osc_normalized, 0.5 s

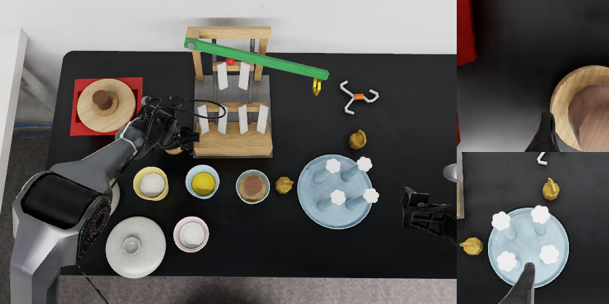R 227 -323 329, 55 -7 -83, -13 -99 0, 82. L 424 125 32, 16 -1 -99, -2 -100 0, 58. Camera 149 -6 859, 28 -1 -96, -2 -100 0

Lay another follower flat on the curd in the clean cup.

[0.000, 0.000, 0.000, 0.000, 0.000, 0.000, -0.64, -0.007, -0.001, -0.008, -0.010, 0.012, 0.000, -0.12]
